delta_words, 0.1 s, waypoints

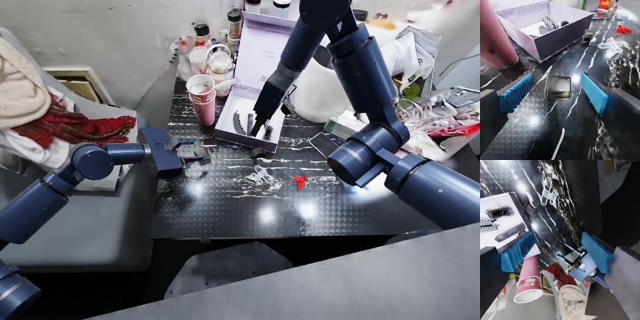R 59 480 368, -30 94 -17, -43 -29 -85, 62. L -138 646 389, 72 57 40, 49 -1 -87, 65. Base. Head -12 62. Camera 705, 1 88 48, 100 -2 0

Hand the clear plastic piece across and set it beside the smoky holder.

R right 1 close 1 L up 1 tipleft 1 open 2 B500500500 E500499
